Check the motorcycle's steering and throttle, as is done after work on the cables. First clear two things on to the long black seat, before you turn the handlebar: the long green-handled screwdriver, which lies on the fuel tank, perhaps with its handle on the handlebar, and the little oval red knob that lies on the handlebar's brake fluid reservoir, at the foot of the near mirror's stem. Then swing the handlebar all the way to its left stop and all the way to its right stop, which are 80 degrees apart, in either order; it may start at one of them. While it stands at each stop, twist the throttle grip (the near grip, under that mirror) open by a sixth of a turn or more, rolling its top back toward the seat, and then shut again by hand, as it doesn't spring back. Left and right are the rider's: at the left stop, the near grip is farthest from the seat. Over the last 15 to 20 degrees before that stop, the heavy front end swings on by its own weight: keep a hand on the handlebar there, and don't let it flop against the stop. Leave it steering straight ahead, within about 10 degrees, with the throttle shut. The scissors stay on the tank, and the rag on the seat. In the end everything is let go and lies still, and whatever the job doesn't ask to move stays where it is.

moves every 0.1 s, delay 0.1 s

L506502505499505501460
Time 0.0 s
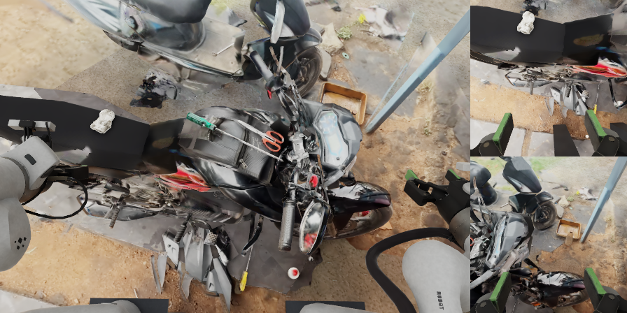C566 R610683322498556583600501502091e563649163 L396683321500588548600501500091e412638172

L512503511499510502460
L523506520497519504460
L531508529496525506475
L537509538496530506491
L539508543495533507500
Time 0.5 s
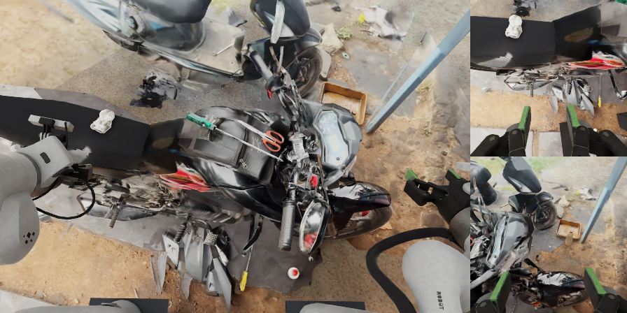C566 R610683322498556583600501502091e563649163 L405686325504589545598506479048e407633178

L539509546494535507500
L539509547494535507500
L539508548494535508500
L539508548494535508500
L539508548494535508500
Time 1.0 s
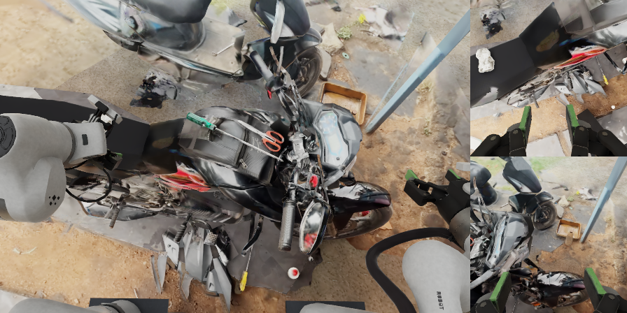C566 R610683322498556583600501502091e563649163 L421691338513593535578512438048e398621198

L539508548495535508500
L540509547494535507500
L541509546494535507500
L541509545493535507500
L541508544493535507500
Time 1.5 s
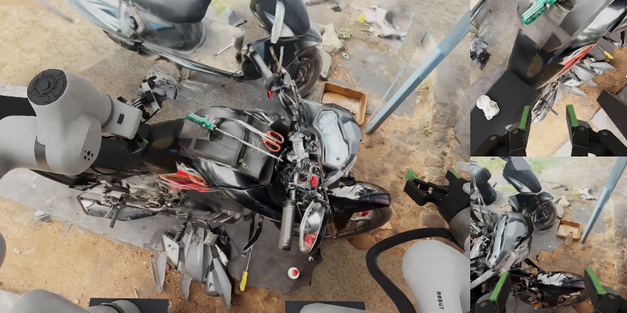C566 R610683322498556583600501502091e563649163 L436695353515596523542515410048e400613222

L541508544493535507500
L541508545493535508500
L542508545493535508500
L542508546493535508500
L543509546494535507500
